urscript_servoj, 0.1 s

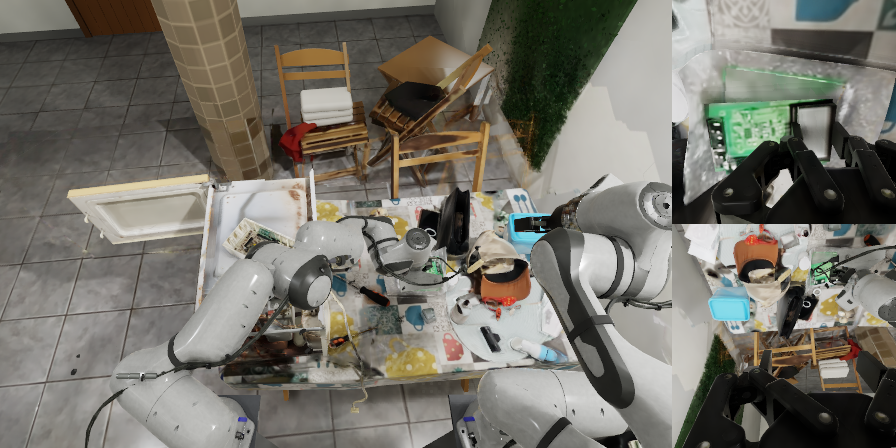R joints -4 -63 -7 -161 -2 127 -8, 349 -408 584, 48 0 -88, 1 100 1, 89. L joints -32 74 -22 -70 46 148 -81, 507 -214 58, 19 -9 -98, -8 99 -11, 37. Camera -137 34 1319, 56 1 -83, 0 -100 -1
servoj([-0.0731, -1.1005, -0.1261, -2.8113, -0.0393, 2.2135, -0.1474]) # right
rq_move(0) # right
servoj([-0.5571, 1.2892, -0.3778, -1.2261, 0.7988, 2.5758, -1.4094]) # left
rq_move(148) # left

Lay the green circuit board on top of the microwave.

servoj([-0.5202, 1.1185, -0.3954, -1.4106, 0.7808, 2.5559, -1.4306]) # left
rq_move(255) # left
